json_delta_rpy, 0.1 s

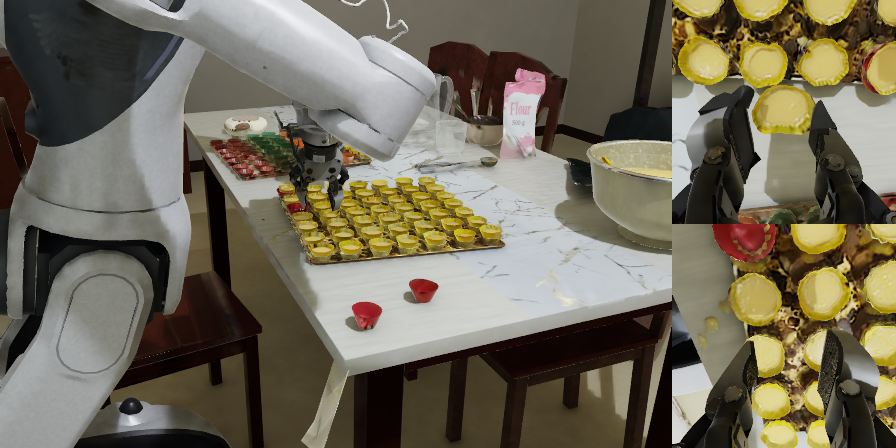R 299 81 62, 6 34 -94, 98 -19 0, 45. L 386 291 79, -3 -34 -94, -100 8 0, 36. Camera -46 -941 450, 32 87 -37, 94 -35 0

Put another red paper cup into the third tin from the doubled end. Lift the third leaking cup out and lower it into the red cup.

{"right": {"position": {"x": 2.8, "y": -14.1, "z": 0.0}, "rotation": {"roll": 0.0, "pitch": 0.0, "yaw": -1.5}, "grip": 0.36}, "left": {"position": {"x": -10.3, "y": -13.4, "z": 0.0}, "rotation": {"roll": -0.3, "pitch": 0.1, "yaw": 0.0}, "grip": 0.27}}
